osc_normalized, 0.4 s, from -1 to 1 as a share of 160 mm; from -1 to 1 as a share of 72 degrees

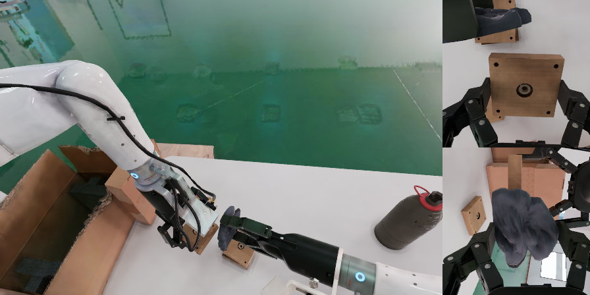R 411 126 178, 22 95 -22, 4 21 98, 73. L 394 205 150, -4 -19 -98, -93 36 -3, 79. Camera 215 31 712, 61 24 -75, 24 -96 -12

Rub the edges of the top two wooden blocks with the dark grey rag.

[0.002, 0.065, -0.003, 0.000, 0.000, 0.000, 0.31, -0.012, 0.074, 0.022, -0.008, 0.017, 0.076, 0.20]
